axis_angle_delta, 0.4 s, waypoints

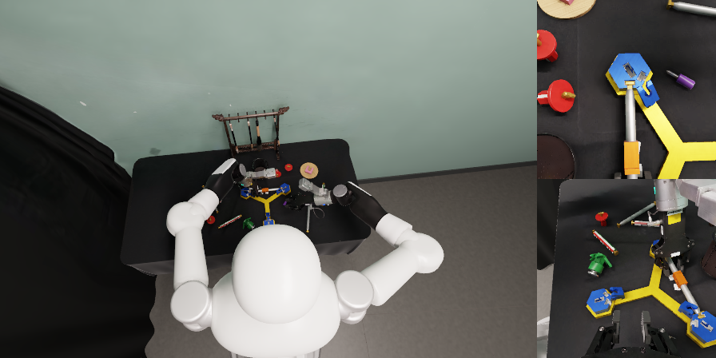R 417 -95 141, 11 86 -49, 97 -20 -14, 25. L 539 45 22, 2 -38 -92, -100 -5 0, 27. Camera 0 -2 1267, 44 0 -90, -5 -100 -2

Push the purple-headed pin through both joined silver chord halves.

right rotation: -0.31 -0.67 0.67 0.1; gripper: 2.6
left position: 0.1 0.0 0.0; rotation: 0.00 1.00 0.05 0.4; gripper: 0.0
